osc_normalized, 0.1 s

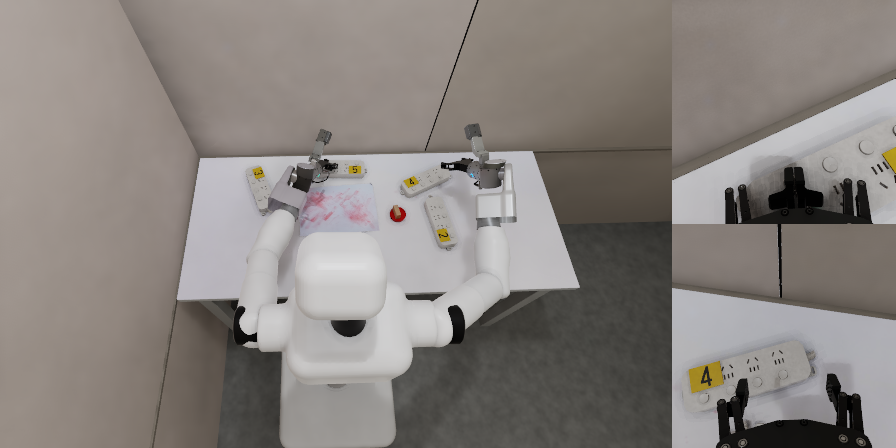R 634 -409 160, 69 16 -71, 24 -97 0, 72. L 728 52 42, 72 -28 -64, -37 -93 0, 0. Camera -179 31 1250, 46 -1 -89, -1 -100 1

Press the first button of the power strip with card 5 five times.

[0.000, 0.000, 0.000, 0.000, 0.000, 0.000, -1.00, 0.003, -0.005, 0.013, 0.000, 0.000, 0.000, 1.00]
